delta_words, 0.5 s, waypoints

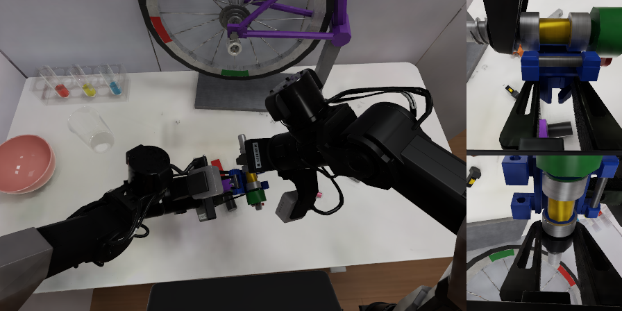R 28 474 209, -54 81 21, -83 -48 -30, 26. L 9 517 181, 89 34 29, 22 22 -95, 30. Camera 696, 0 91 42, 100 0 0

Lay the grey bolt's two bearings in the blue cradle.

R left 5 down 8 near 1 tipaway 0 close 26 L down 1 tipaway 0 close 30
